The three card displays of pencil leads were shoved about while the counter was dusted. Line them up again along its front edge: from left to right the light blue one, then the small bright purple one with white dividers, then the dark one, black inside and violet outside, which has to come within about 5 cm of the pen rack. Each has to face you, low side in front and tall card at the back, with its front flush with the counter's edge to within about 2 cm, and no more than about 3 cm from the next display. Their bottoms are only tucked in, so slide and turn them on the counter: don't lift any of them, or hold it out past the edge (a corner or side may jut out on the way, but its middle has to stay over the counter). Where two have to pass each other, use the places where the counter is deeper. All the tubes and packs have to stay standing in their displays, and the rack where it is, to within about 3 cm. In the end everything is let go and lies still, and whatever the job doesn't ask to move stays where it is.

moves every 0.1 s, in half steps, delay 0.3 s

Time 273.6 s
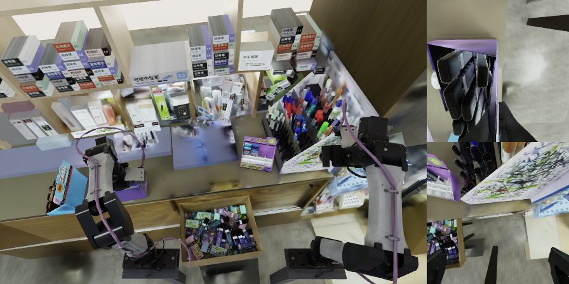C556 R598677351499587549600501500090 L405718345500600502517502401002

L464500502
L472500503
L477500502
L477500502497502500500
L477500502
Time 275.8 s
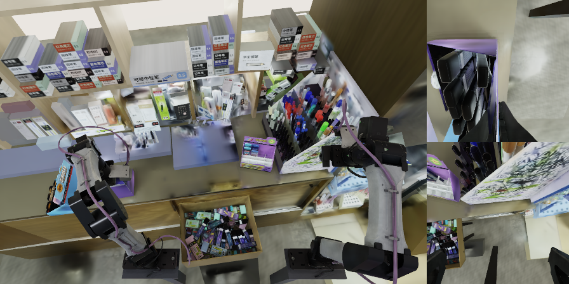C556 R598677351499587549600501500090 L391717348499600500518500402002

R493504508500496500494 L500502497498500501529
R485508514499494498494 L500502497497500500529
R468520534498482497489 L502492499501500502528
R452532553495472494493 L504486499504500502511
R465528546496478495500 L505488496504500502506
R464530549497472492493 L506464498512500506500
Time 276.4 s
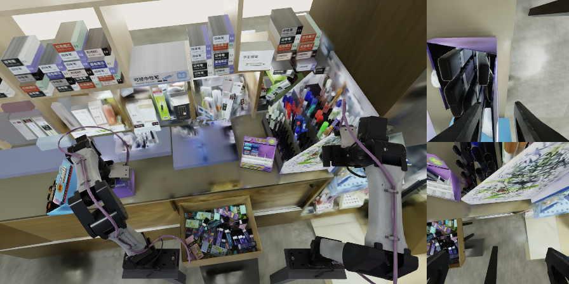C556 R597677352498587549600501502083 L391717348498600500518500402032

R460528550498466491493 L504440499520500510500
R462526543498468491500 L504442499520500510500
R456528551500460493493 L504438499521500512500
R454524555501456494493 L504442499521500512500
R444524562502446493490 L508444501516498508500
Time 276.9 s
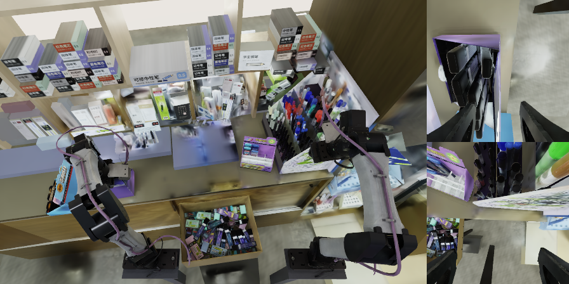C556 R589683360492589545598499519071 L391712348495600505517506402039

R438524567504442495493 L511444504511496504500
R437522562505440496490 L531448512505484496500
R437518560506438498493 L552458513497472490500
R436518558507438500490 L576472515492462483500
R435520556508436501493 L584486515487452480500
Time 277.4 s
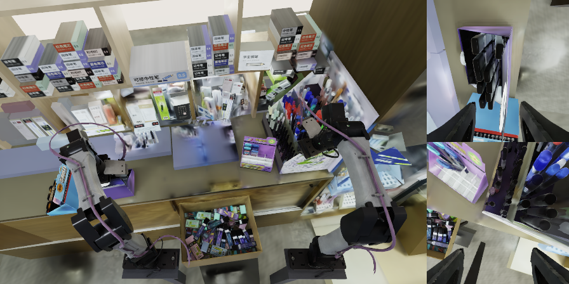C556 R580691371485591538589496545057 L391701348488598516517518403039

R434524555507436502491 L584498512486446478500
R434524555508436504495 L582502513486442481500
R432526553510436503500 L567504510488448484500
R433526548509438506500 L553506508490454487500
R447516532508452504500 L532506503493466490500
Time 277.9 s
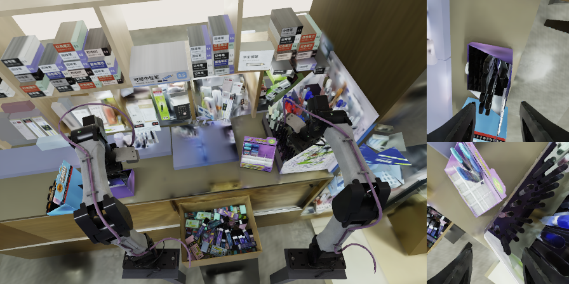C556 R571696382474591533568493573042 L404694353493599512536513408039

R452514529506458505500 L518506501495462494500
R455512524506464505500 L511506502498458494500
R456512525505466506500 L510506503500456493500
R459518518501470504500 L508506504501460494500
R466516511499476506500 L508506504501468494500
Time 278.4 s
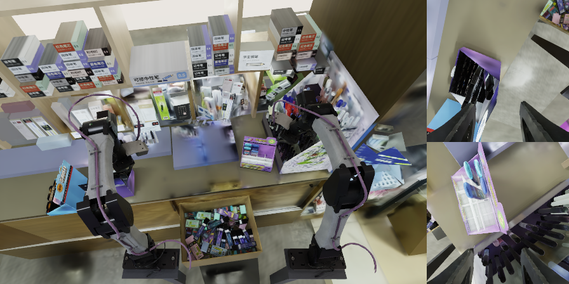C556 R562700392465589529544489589041 L411694354496600506557507418039

R469514506496480505500 L508506504501460494500
R471512502496482505500 L508506504501452494500
R472510503496484505500 L508506504501444494500
R471514502496484505500 L508506504501442494500
R471516502495484506500 L508506504500440493500
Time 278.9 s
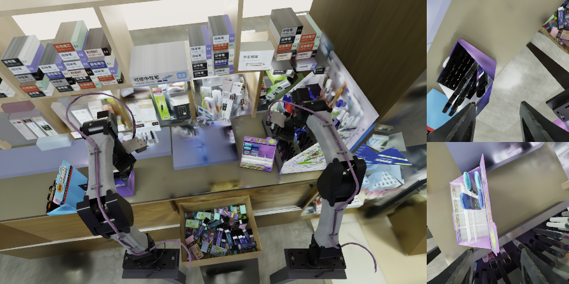C556 R558702396461588527532485594041 L412694354496600505573506432039

R477514500494488505500 L506506505501454494500
R479512496494490505500 L506506505502428493500
R484510492494492505500 L506506505503398490500
R484510489494492505500 L506506505504372489500
R484510489494494505500 L508506507503358488500
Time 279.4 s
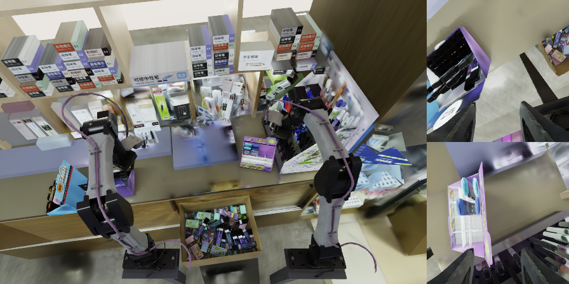C556 R556703399459587526527484595041 L412694354497600504591505459039

R486510491494494505500 L508506507503350488500
R487510492494496505500 L508506507505346486500
R491508494494496502500 L508506507505346486500
R496504498 L508506507505344486500
L505506506504362489500
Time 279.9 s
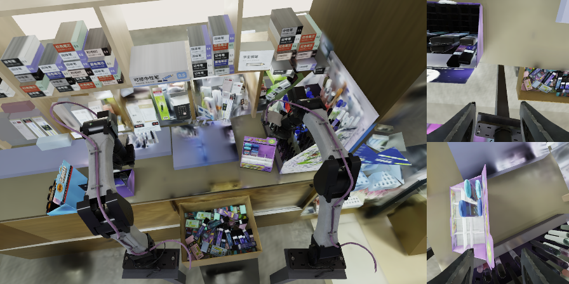C556 R554703398458587524525485596041 L412694353497600504595501532039

L505506506503378490500
L505506506502416493500
L505506506502448496500
L505506506502472496500
L505506506502484499500
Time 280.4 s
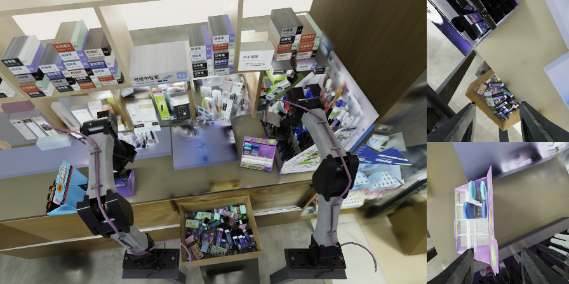C556 R553704398457588521524488596041 L413694353499600505542496591039

L505506506502490499500
L505506506
L505506506
L504506505
L501506502
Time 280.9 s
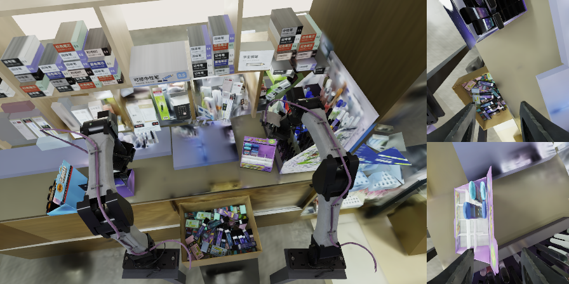C556 R553704398457587522524488596041 L413694354499600505526495596039

L500506500
L500504497
hold
hold
hold
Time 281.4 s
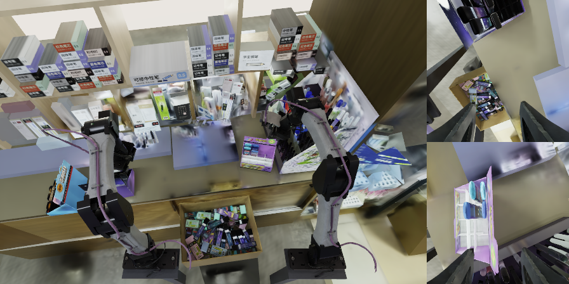C556 R553704398457587522524488596041 L414694354499600506525494597039

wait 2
R502506499
R502514499497500500500
R500536497492500496500
R502558496486500495500
R502572496484498495500
R504580495482498493500
R504564495485498494500
R504552495488498494495
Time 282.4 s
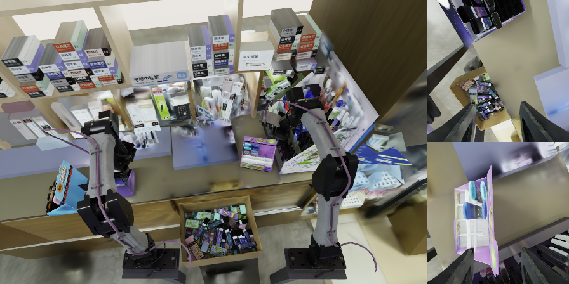C556 R553706398457588520524489597041 L414694354499600506525494597039

R502544496491498494495
R504544495491498494495
R505544496491500494500
R506544495491500494500
R506538495491500494500
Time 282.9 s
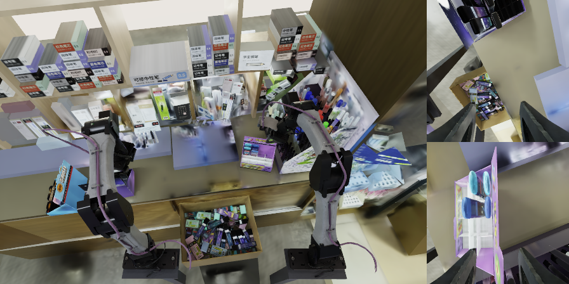C556 R553714398458590514522496597036 L414694354499600506525494597039

R505540494491500494495
R505542494491500494495
R505540494491498494495
R505534494492498493495
R505530494494500495495
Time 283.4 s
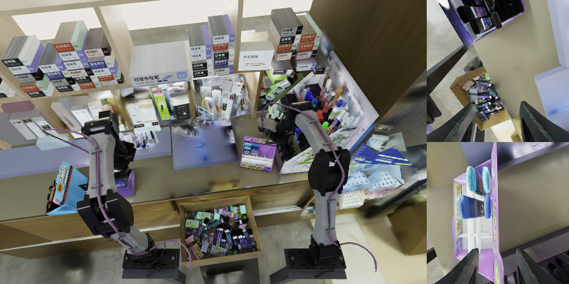C556 R553717398458590512522498598031 L414694354499600506525494597039

R505524494494500495495
R505522494495500496495
R504520492495500496495
R504520492495500496495
R504516495496500498495
